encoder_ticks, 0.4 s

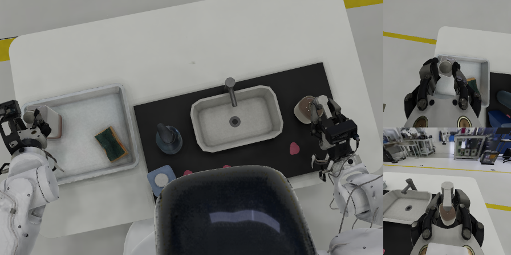R joints -68 -16 3 -101 -12 23 -66, 345 -338 170, 98 18 -3, 18 -98 0, 31. L joints 103 -39 -85 -121 43 36 -35, 418 378 209, 76 14 -63, 18 -98 0, 30. Camera 160 20 1348, 15 -2 -99, -16 -99 0
1277,1871,2077,903,1912,2314,1298,31,3222,1601,1079,666,2534,2460,1646,30

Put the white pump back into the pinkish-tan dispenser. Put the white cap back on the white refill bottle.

1272,1823,2074,968,1910,2298,1287,0,3195,1593,1083,677,2541,2453,1612,0
